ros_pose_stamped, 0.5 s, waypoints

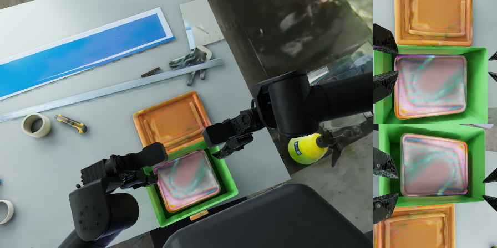R 272 -97 215, -2 39 -92, 100 4 0, 26. L 271 107 214, 0 -31 -95, -100 -3 1, 29. Camera 167 31 986, 26 -9 -96, -33 -94 0
right_pose: {position: {x: 0.2715, y: -0.0970, z: 0.2153}, orientation: {x: -0.678, y: -0.708, z: -0.138, w: 0.146}}
right_gripper: {position: 0.0257}
left_pose: {position: {x: 0.2713, y: 0.1073, z: 0.2140}, orientation: {x: 0.710, y: -0.685, z: 0.112, w: 0.114}}
left_gripper: {position: 0.0293}

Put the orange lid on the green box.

right_pose: {position: {x: 0.2969, y: -0.1082, z: 0.2219}, orientation: {x: -0.675, y: -0.707, z: -0.145, w: 0.152}}
right_gripper: {position: 0.0252}
left_pose: {position: {x: 0.2961, y: 0.1153, z: 0.2289}, orientation: {x: 0.714, y: -0.686, z: 0.102, w: 0.096}}
left_gripper: {position: 0.0281}
